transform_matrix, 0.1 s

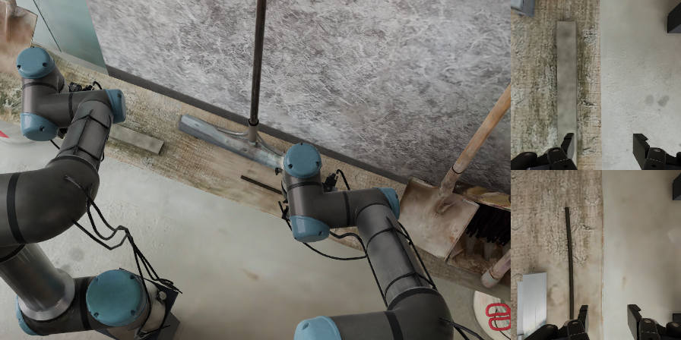R 382 42 533, 0 0 -100, -100 -2 0, 45. L 371 657 540, 0 1 -100, -100 -2 0, 66. Camera -78 -40 1994, 33 13 -94, 38 -93 0
right matrix: 0.019 -1.000 0.001 0.382 -1.000 -0.019 0.001 0.042 -0.001 -0.001 -1.000 0.533; gripper: 0.045
left matrix: 0.019 -1.000 -0.002 0.371 -1.000 -0.019 0.007 0.657 -0.007 0.002 -1.000 0.540; gripper: 0.066

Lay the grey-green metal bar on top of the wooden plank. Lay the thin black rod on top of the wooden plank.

done
